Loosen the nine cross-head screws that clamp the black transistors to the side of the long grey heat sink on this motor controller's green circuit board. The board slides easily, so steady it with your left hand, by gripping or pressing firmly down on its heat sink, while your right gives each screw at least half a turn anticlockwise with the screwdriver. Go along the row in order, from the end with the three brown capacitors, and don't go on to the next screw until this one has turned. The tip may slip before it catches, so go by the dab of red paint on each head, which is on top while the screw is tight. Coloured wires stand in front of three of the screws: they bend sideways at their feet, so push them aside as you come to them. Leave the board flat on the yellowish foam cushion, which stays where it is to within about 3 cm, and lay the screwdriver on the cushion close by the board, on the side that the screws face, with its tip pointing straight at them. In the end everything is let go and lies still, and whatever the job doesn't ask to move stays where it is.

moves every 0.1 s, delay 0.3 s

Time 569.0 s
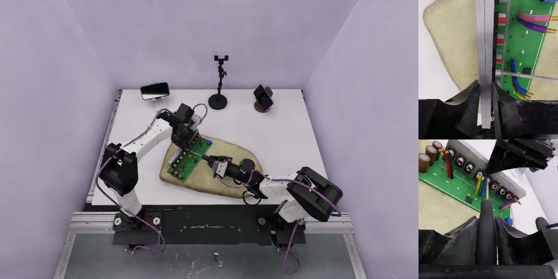C560 R500717351411514544525435572024 L467722372514596524581503442017

R497503502543488471490 L496539453475503507490
R497503502543488472490 L496539453475504507490
R497503502542488472490 L496539453475504507490
R497503502542488472490 L496539453475504507490
R497502502531491479490 L496539453475503507490
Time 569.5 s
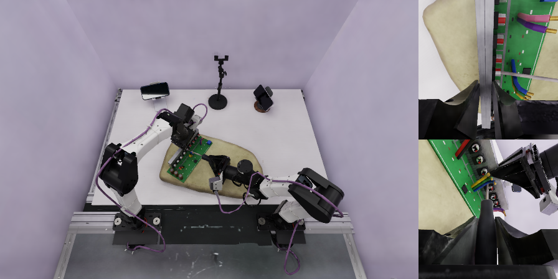C560 R500716350411522539492406534024 L467722372514596524581503442017

R497501502520494485490 L496540453475503507490
R497501502511497491490 L496540453475503507490
R498500502506498494490 L496539453475504507490
R500500500500500500490 L496539453475504507490
R500500500500500500490 L496539453475504507490
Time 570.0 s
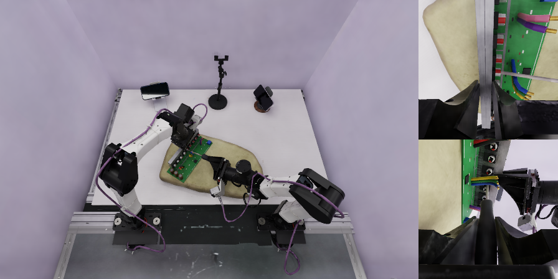C560 R500716350412529538469405500024 L467722372514596524581503442017

L496539453475503507490
L496539453475503507490
L496539453475503507490
L496539453475504507490
L496539453475504507490
L496539453475504507490
L496540453475504507490
L496539453475503507490
L496539453475503507490
L496539453475503507490
L496540453475504507490
R502499498495501503490 L496540453475504507490
R504498496490503506490 L496539453475504507490
R504498496490503505490 L496539453475504507490
R500500500500500500490 L496539453475503507490
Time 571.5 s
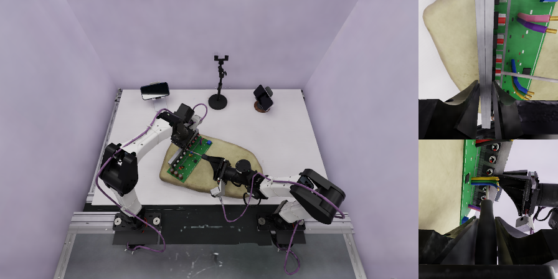C560 R500716350412529538468405499024 L467722372514596524581503442017

R500500500500500500490 L496539453475503507490
L495539453475503507490
L495539453475503507490
R502499498496501503490 L495539453475503508490
R504498497491503506490 L495539454475503507490
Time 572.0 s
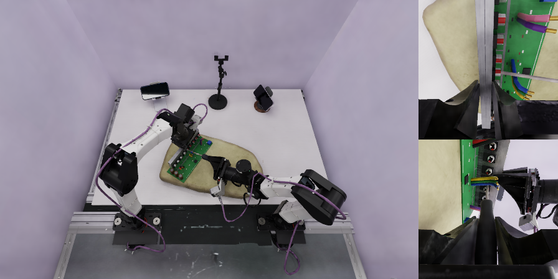C560 R500716350412528538471404505024 L468722372514596524581502442017

R504498497491503506490 L495539454475503507490
R507497496492502505490 L495539453475503508490
R509497494495501503490 L495539453475504508490
R510497493496501503490 L495540453475503508490
R510500492497501503490 L495539453475503508490
R511503492496501503490 L495539453475503508490
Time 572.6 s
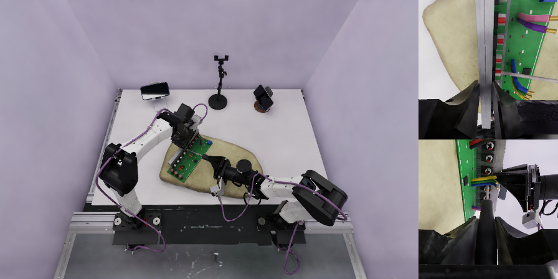C560 R501715350412527538475404512024 L468722372514596524581502442017

R511507493495501502490 L495539453475503507490
R512512492488503504490 L495538453475503507490
R513514492482504507490 L495539453475503507490
R511513493483504507490 L495539453475503508490
R509511494476506512490 L495539453475503508490
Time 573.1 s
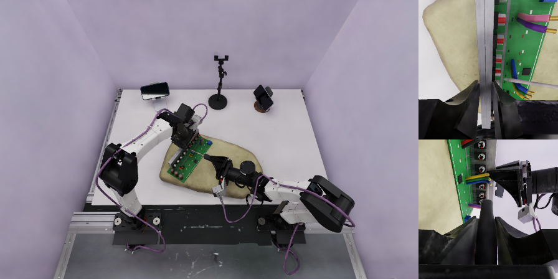C560 R503712348411524539480403514024 L468722372514596524581502442017

R506510495469507517490 L495539453475503508490
R505509496462509522490 L495539453475503507490
R505509496458510524490 L495539453475503507490
R504511496456511525490 L495539453475503507490
R505513496454511525490 L495539453475503508490
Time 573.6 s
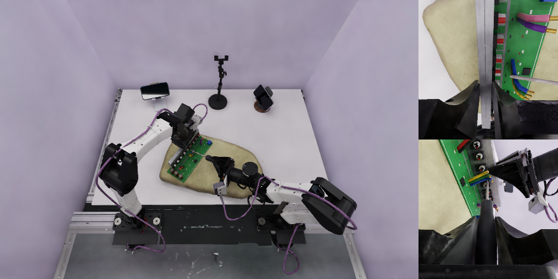C560 R505713348411519541499408539024 L468722372514596524581502442017

R506515499461509520490 L495539453475503507490
R507516503468508516490 L495539453475503507490
R508516506474507511490 L495539453475503507490
R506516504480505508490 L495539453475503508490
R506513504482504507490 L495539453475504508490
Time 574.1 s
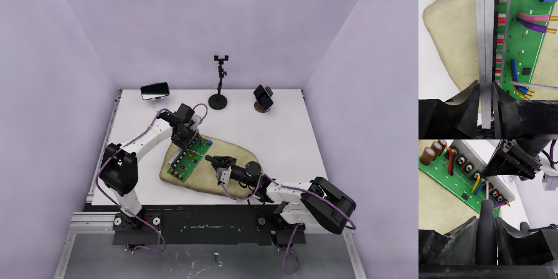C560 R505713348411510545528436572024 L468722372514596524581502442017

R504512505483503508490 L495539453475503507490
R504511506482503508490 L495539453475503508490
R503509505485502507490 L495539453475503508490
R501506501479503512490 L495539453475503508490
R499503500473505517490 L495539453475503507490
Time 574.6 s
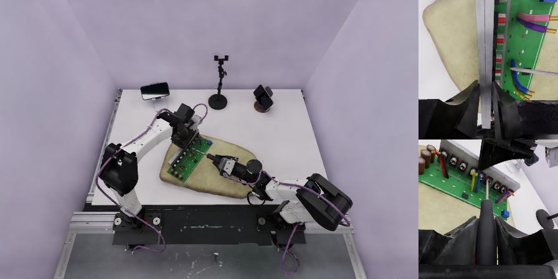C560 R507716351414511549540455580024 L468722372514596524581502442017

R499504500467507521490 L495538453475503507490
R500504500463509523490 L495539453475503507490
R501504502462510523490 L495539453475503508490
R502504503461511524490 L495539452475503508490
R502504503461512524490 L495539453475503508490
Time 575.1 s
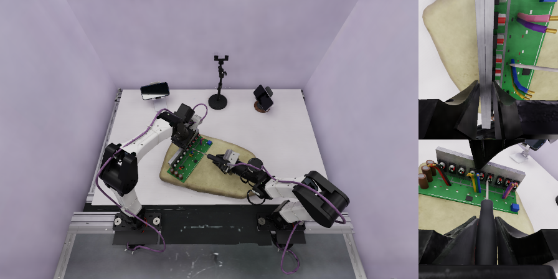C560 R506717351415509552550487585024 L468722372514596524581502442017

R502504504460512524490 L495539453475503507490
R502505503460512524490 L495539453475503508490
R503506504460513524490 L495539453475503507490
R503507504459513524490 L495539453475503508490
R503509504459513523490 L495539453475503507490
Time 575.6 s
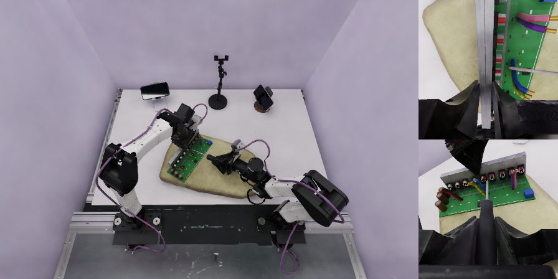C560 R506716350419509558557537573024 L468722372514596524581502442017

R502512506462511520490 L495539453475503508490
R501512508467510517490 L495539453475503507490
R501512508475508512490 L495539453475503508490
R500512508483505507490 L495539453475503508490
R499511508489503503490 L495539453475503508490
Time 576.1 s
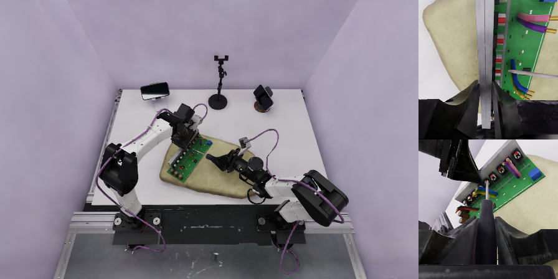C560 R505716350424512563548576543024 L468722372514596524581502442017

R498511508493502501490 L495538453475503507490
R497509507495502500490 L495538453475503507490
R497509505496501499490 L495538453475503507490
R496508505497501499490 L495539453475503508490
R496509506498502499490 L495539453475503508490
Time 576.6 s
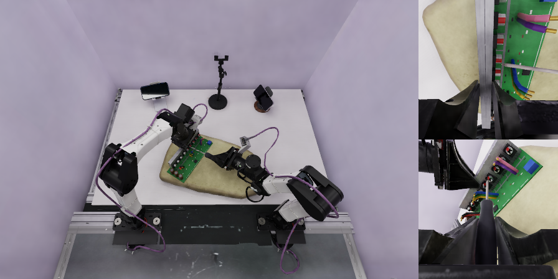C560 R504717352425515564544584531024 L468722372514596524581502442017

R496510505498502499490 L495539453475503508490
R497510506498502498490 L495538453475503507490
R500500500500500500490 L495538453475504507490
L495538452475504507490
L495539452475504507490
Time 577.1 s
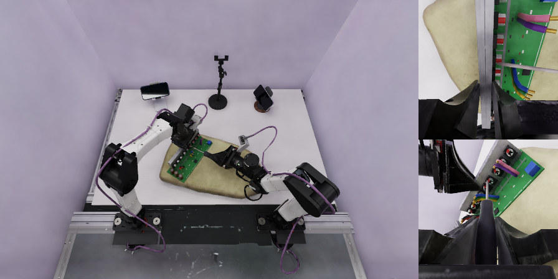C560 R503717353425515564543585531024 L467722372514596524582503442017

L495539452475504507490
R502498498499500499490 L496539453475504507490
R504496497498501497490 L496539453475504507490
R500500500500500500490 L496539453475504507490
R500500500 L496539453475504507490
R499506501 L496539453475504507490
R500506500 L496539453475504507490
R500504500 L495539453475504507490
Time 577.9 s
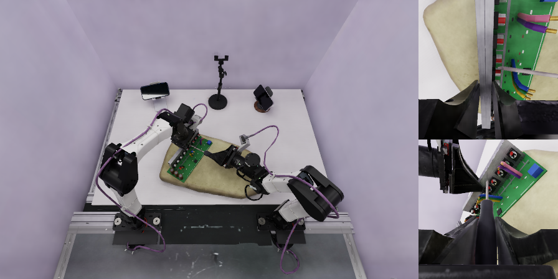C560 R503715353425513565542585532024 L467722372514596524582503442017

R502501499498500498490 L496539453475504507490
R503499498497500496490 L496539453475504507490
R504498497497500495490 L496539453475504507490
R504497496499500495490 L496539453475504507490
R505503496501499494490 L496539453475504507490
R507510495505498490490 L496539453475504507490
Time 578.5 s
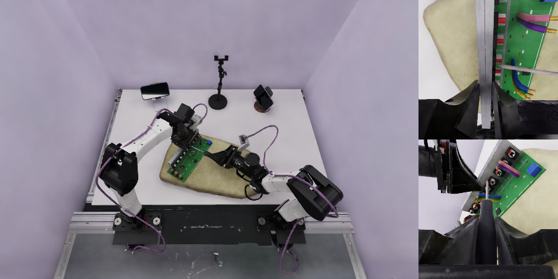C560 R503714353425515564543585531024 L467722372514596524582503442017

R508511495509497487490 L496540453475504507490
R509512494510497487490 L495540452475504507490
R509515494509497488490 L495539453475504507490
R509520494507497489490 L496539453475504507490
R510524493506497489490 L496539453475504507490
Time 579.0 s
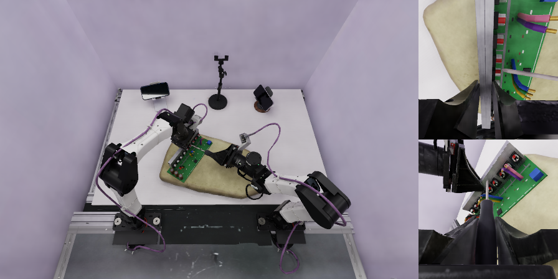C560 R504712353425514565548579538024 L467722372514596524582503442017

R510523494507496490490 L496539453475504507490
R509520494506496492490 L496539453475504507490
R507517494515493486490 L496539453475504507490
R505515493524490480490 L496539453475504507490
R503513493532488475490 L496539453475504507490
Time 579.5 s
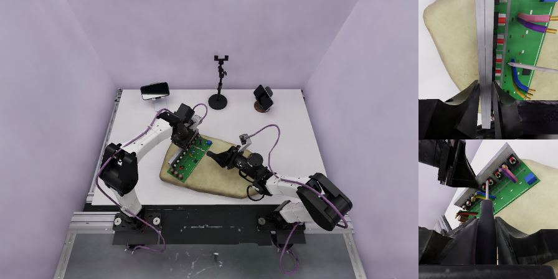C560 R506714352425514565554570547024 L467722372514596524582503442017

R503513493536487473490 L496539453475504507490
R501513491534487474490 L496539453475504507490
R499513489530488476490 L496539453475504507490
R499514489508495490490 L495539453475504507490
R500514490487501504490 L495539453475504507490
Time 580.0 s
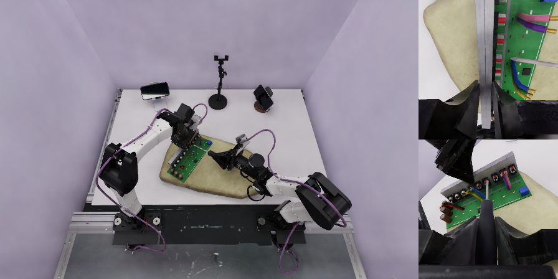C560 R508714353421510561560537571024 L467722372514596524582503442017

R502514492471507515490 L496539453475504507490
R503515493461510522490 L496539453475504507490
R505516495455512525490 L496539453475504507490
R505517496452513526490 L495540453475504507490
R505520498456512522490 L496539453475504507490
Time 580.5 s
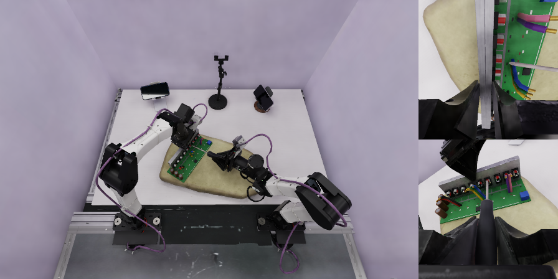C560 R506714352421510560558542570024 L467722372514596524582503442017

R505522501460511518490 L496539453475504507490
R504522504472508511490 L496539453475504507490
R503521505481506505490 L495539453475504507490
R502517504488504502490 L496539453475504507490
R500512504493503500490 L496539453475504507490
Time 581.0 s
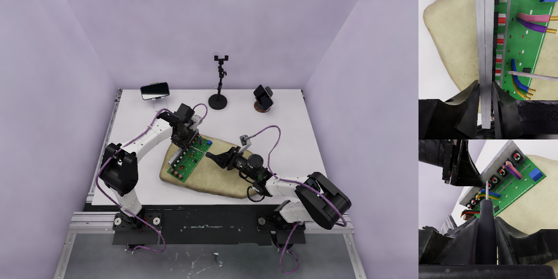C560 R505714351424515564547580537024 L467722372514596524582503442017

R499509505495502500490 L496539453475504507490
R498509505496502499490 L495539453475504507490
R497508505497501499490 L495539453475504507490
R497507504 L496539453475504507490
R497506504 L496539453475504507490
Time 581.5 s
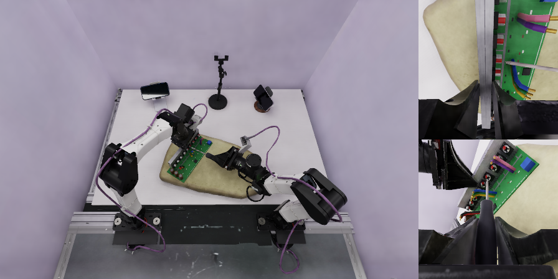C560 R505717352426519564546584529024 L467722372514596524582503442017

R497506504 L496539453475504507490
R497505504 L496539453475504507490
R496505505 L496539453475504507490
R500500500500500500490 L496539453475504507490
L496539453475504507490
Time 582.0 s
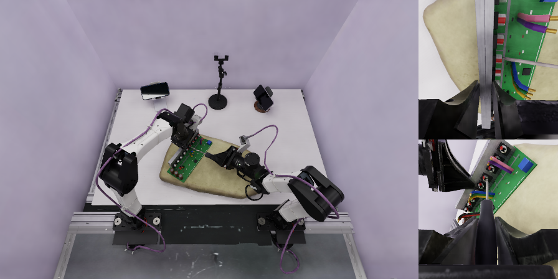C560 R504718353426520564547584528024 L467722372514596524582503442017

R501500499 L496539452475504507490
L496539452475504507490
R502500498 L496539453475504507490
R502500498 L496539453475504507490
R505500497500500501490 L496539453475504507490
R507501496 L496539452475504507490
R507501495501499502490 L496539453475504507490
R508501493502499501490 L496539453475504507490
R509503492503498499490 L496539453475504507490
R510504491507497495490 L496539453475504507490
R511503491511496491490 L496539453475504507490
R509501492516494487490 L496539453475504507490
